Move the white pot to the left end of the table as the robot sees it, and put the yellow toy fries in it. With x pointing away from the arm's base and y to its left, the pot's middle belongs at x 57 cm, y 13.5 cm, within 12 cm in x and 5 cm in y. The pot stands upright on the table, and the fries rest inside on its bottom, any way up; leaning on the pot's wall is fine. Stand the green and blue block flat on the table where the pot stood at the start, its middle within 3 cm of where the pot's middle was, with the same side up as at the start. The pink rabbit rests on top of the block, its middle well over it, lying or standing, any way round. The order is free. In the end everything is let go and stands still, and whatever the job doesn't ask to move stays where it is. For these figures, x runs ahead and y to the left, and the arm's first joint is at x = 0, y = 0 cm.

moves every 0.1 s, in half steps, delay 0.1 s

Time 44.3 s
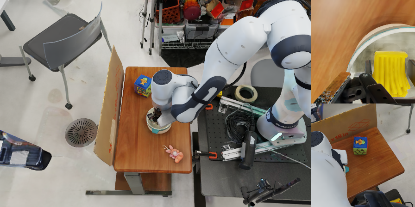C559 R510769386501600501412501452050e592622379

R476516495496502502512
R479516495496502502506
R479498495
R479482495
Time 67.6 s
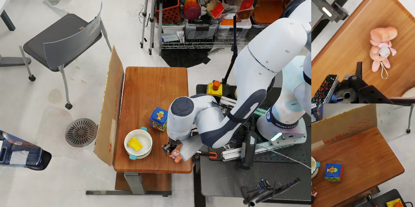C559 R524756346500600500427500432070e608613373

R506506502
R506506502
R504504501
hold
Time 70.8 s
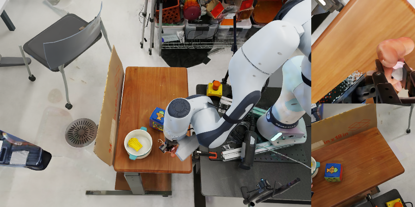C559 R520755349498600502428500431024e605614374

R464416655496498495476
R455440667495498494490
R455476653495498494490
R458504633494498495490
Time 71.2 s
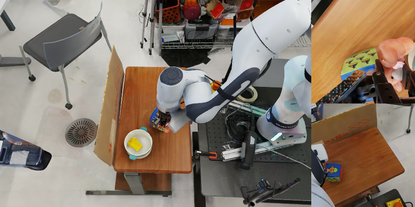C559 R513743373497600503427500431024e611611379

R473528582492496494490
R483544540493496493490
R491536506492496494490
R494520488492496497490
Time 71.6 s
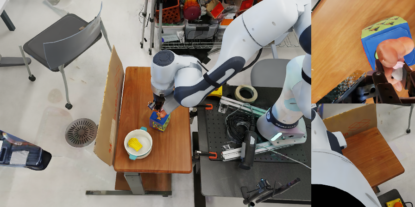C559 R509745389499600503427502431024e607613383

R495506486493496500490
R496498485492496501490
R498494486493498503490
R499496484493498503490
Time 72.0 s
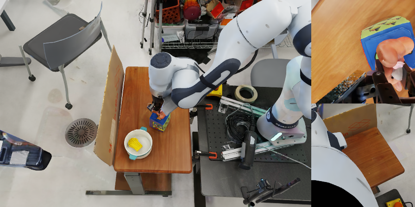C559 R508748389500600503428502431024e604614383

R501496488
R503496492
R504496498
R504496501
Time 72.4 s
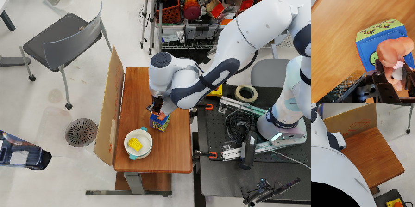C559 R507748387500600500428500430024e604614383

R503496502
R504496501
R504496501
R504496501
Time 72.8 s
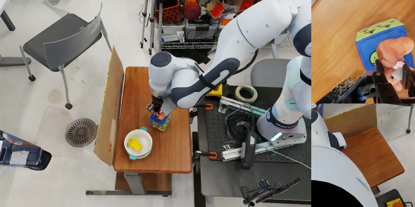C559 R507748387500600500428500430024e604614383

R506498499
R506500499
R506500499
R504502501
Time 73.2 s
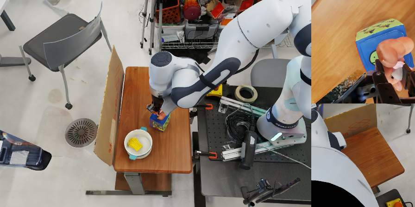C559 R508747387499600500428500430024e605614383

hold
hold
hold
hold
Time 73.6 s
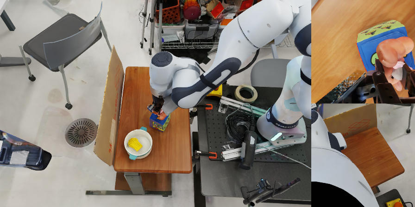C559 R508747387500600500428500430024e605614383

hold
R500510503
R504520505
R505532504
R502540504
R499538502
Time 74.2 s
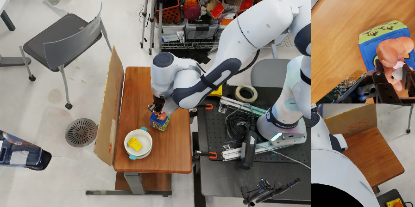C559 R509749388499600500428499431024e605614383

R494536501
R492528501500498497540
R492522501500500497540
R490516500500500497540
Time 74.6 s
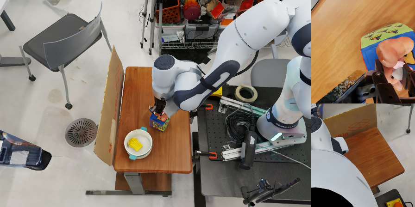C559 R510752388499600500428500431029e603614383

R487514501500500500532
R488514499500500500523
R488514499500500500514
R490496500500500497511
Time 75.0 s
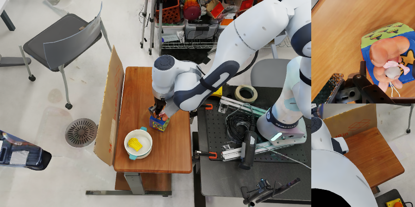C559 R510752388499600500428500431064e603614383

R490474500500500497506
R491428499498500499517
R498390499500500497513
R522364496500500497513
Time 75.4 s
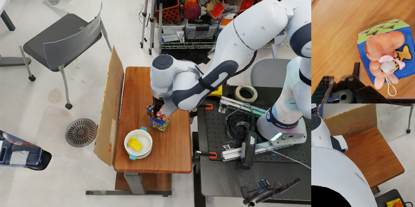C559 R508750388499600500428499431080e604614383

R545350496
R552372496
R551400498
R546442499
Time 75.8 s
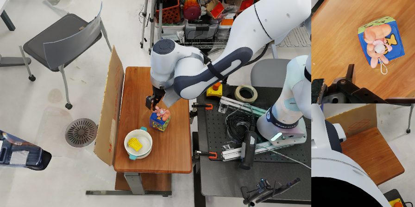C559 R509732387498600499428498431088e614610383

R537474500
R532492501502498494500
R527496500502498494500
R524494500502498494500
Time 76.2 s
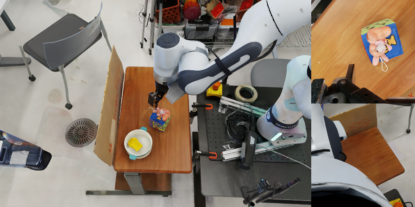C559 R511727387498600499428498431088e619608383

R522492501
R518492503
R513492502
R509494504
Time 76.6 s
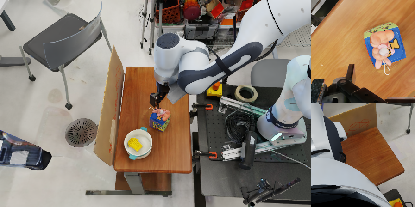C559 R513727387500600499428499430088e620608383

R505496504
hold
hold
hold
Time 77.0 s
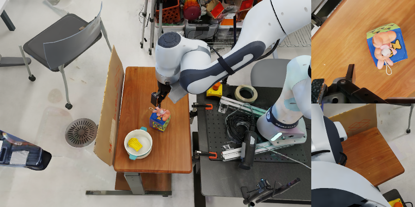C559 R514726387500600500429500430088e621608383

hold
hold
hold
hold
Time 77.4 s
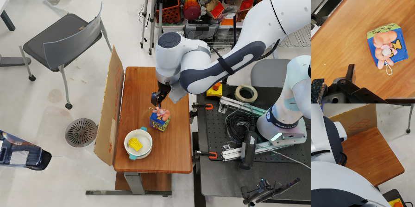C559 R514726387500600500429500430088e621608383

hold
hold
hold
hold
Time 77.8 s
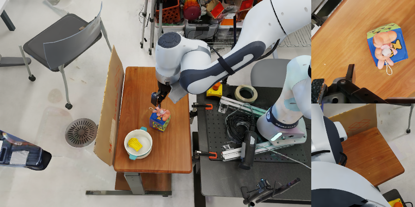C559 R514726387500600500429500430088e621608383

hold
hold
hold
hold
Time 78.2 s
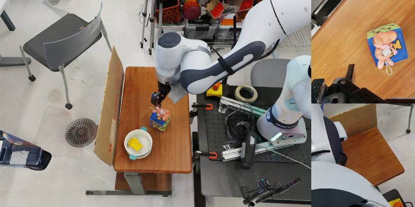C559 R514726387500600500429500430088e621608383

done
